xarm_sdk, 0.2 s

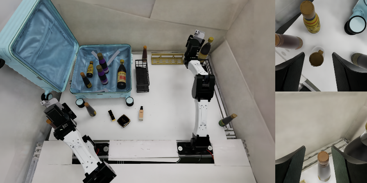R 708 -396 183, 88 -48 -1, -48 -88 -4, 53. L 157 446 139, 59 51 -63, 65 -76 0, 55. Camera -151 26 953, 50 0 -87, -1 -100 -1
right.set_servo_cartesian([707.8, -395.9, 183.2, -101.4, -87.4, -107.3])
right.set_gripper_position(473)
left.set_servo_cartesian([156.9, 446.2, 139.0, -179.8, -51.2, 40.7])
left.set_gripper_position(493)

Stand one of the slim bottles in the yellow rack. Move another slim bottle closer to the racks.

right.set_servo_cartesian([709.9, -403.1, 148.7, -171.4, -85.9, -37.0])
right.set_gripper_position(439)
left.set_servo_cartesian([161.2, 451.0, 143.7, -179.8, -52.7, 41.5])
left.set_gripper_position(458)
